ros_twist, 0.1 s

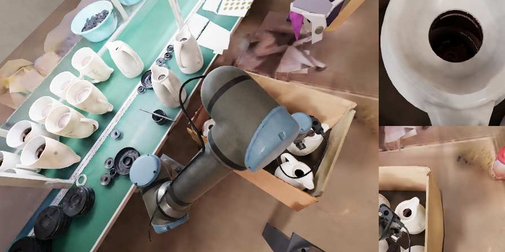R 377 -363 434, 49 2 -87, -2 -100 -3, 88. L 480 -134 -151, 20 -17 -96, -66 -75 -1, 27. Camera 79 -7 764, 22 41 -89, 50 -83 -25

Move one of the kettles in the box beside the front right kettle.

right_twist: {linear: {x: 0.000, y: 0.000, z: 0.000}, angular: {x: 0.00, y: 0.00, z: 0.00}}
right_gripper: {position: 0.088}
left_twist: {linear: {x: -0.071, y: -0.038, z: -0.013}, angular: {x: -0.02, y: -0.02, z: -0.34}}
left_gripper: {position: 0.000}
